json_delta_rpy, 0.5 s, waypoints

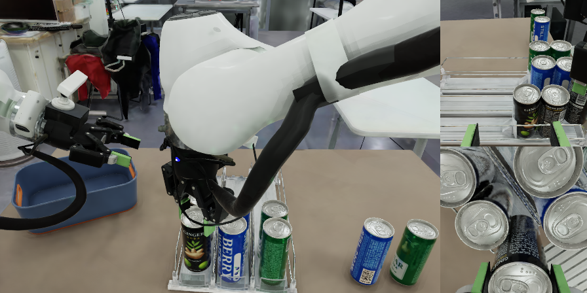R 285 56 156, 0 1 -100, -65 -76 0, 53. L 418 192 217, -4 -94 -34, -100 4 1, 63. Camera -153 20 558, 87 -1 -49, 0 -100 1

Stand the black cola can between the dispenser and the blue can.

{"right": {"position": {"x": -55.4, "y": 3.4, "z": 17.7}, "rotation": {"roll": -0.2, "pitch": 0.5, "yaw": 0.4}, "grip": 0.16}, "left": {"position": {"x": 0.0, "y": 0.0, "z": -0.4}, "rotation": {"roll": 0.2, "pitch": -0.1, "yaw": 0.4}}}
